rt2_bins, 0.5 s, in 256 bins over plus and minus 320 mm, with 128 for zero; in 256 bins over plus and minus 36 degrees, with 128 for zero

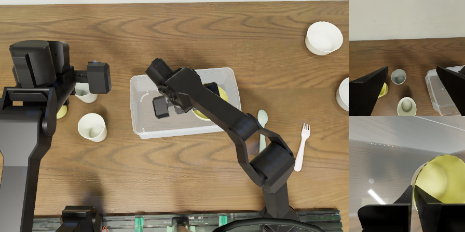R 347 -27 63, 23 -20 -95, 17 -95 24, 2. L 349 247 304, 78 -2 -63, -2 -100 0, 86. Camera 31 30 888, 32 -1 -95, 0 -100 1

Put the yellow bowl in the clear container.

0 128 127 125 128 128 128 166 128 128 128 128 128 128 0
